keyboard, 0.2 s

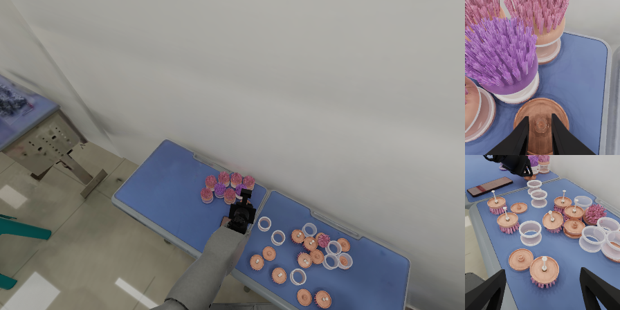R 351 837 -34, -45 37 81, 87 0 49, 66. L 56 950 377, 17 68 72, 97 0 -23, 20. Base. Camera 972, 0 83 56, 100 0 0

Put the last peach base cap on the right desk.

R> d3 r2 s1 e1 L> d1 f3 w4 x1
